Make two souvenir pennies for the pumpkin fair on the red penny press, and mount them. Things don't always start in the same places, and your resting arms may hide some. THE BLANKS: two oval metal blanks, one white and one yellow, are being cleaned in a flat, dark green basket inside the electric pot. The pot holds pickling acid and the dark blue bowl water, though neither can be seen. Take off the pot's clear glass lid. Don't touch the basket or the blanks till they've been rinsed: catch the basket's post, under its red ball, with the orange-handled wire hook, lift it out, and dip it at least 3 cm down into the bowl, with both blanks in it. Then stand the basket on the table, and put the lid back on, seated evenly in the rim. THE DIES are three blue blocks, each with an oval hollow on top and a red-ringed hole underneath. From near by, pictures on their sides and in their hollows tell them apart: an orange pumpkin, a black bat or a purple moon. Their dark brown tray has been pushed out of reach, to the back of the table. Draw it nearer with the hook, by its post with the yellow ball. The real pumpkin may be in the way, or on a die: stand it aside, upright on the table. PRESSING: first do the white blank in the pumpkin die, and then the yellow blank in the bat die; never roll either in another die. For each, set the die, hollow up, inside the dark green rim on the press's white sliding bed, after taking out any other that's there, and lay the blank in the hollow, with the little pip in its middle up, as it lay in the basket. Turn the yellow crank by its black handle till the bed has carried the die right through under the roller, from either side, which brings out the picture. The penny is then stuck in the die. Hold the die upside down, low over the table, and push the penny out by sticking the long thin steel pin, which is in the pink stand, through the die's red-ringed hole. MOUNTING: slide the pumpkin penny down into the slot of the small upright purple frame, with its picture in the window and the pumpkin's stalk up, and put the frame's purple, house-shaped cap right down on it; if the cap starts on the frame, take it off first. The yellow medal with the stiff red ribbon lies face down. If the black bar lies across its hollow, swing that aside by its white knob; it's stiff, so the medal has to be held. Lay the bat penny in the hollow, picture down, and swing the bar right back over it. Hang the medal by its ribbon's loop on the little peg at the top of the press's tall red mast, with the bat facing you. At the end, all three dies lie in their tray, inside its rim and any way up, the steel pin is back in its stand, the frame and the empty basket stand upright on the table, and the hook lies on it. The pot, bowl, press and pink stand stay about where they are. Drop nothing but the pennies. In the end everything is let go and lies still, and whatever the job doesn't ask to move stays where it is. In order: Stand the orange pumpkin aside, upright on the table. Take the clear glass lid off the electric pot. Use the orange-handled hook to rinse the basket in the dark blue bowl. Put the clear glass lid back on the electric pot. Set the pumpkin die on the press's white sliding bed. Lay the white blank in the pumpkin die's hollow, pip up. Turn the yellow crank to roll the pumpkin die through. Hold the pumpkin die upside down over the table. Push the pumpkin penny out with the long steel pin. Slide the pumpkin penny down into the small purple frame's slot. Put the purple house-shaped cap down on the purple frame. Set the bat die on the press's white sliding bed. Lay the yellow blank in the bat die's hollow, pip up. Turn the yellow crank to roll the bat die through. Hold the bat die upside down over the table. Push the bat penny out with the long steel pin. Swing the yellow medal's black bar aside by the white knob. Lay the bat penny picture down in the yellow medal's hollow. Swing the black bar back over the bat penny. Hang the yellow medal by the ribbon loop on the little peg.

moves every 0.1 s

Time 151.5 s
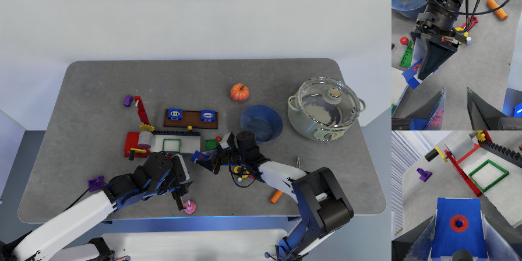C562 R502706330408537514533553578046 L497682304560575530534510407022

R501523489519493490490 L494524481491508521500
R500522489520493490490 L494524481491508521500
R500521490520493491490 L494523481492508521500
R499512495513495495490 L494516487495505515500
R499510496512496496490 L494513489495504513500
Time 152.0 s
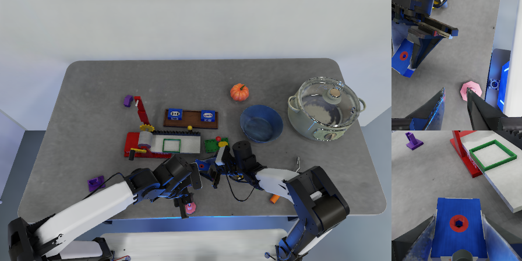C562 R502716326413546517532526591046 L497691297540590515522507403022

R499510495512496496490 L494512490495504513500
R499512493512496495490 L494514488494505513500
R499506496508497497490 L494510491496504509500
R499504497507497498490 L495508492496503508500
R499505497506497498490 L495507493497503508500
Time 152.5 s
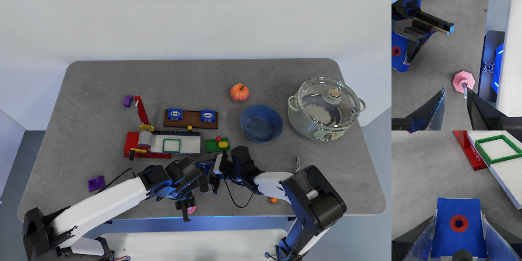C562 R502720324415549520529511595046 L496695294528596508515503401022

R499506495506497498490 L495508492496503509500
R499505496506498498490 L495508492497503508500
R499505496506498498490 L495508492497503508500
R499505497506498498490 L494508493496503508500
R499503497504498499490 L494506495497502506500
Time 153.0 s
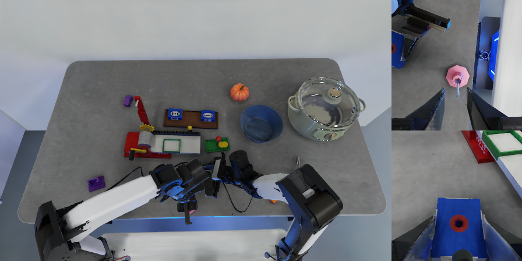C562 R503724322417551522526501596046 L496698292520598503512501401022

L495503496498501504500
R499498499 L496501497499501503500
R499498499 L496502497
R499498499 L495502497
R499498499 L495502497
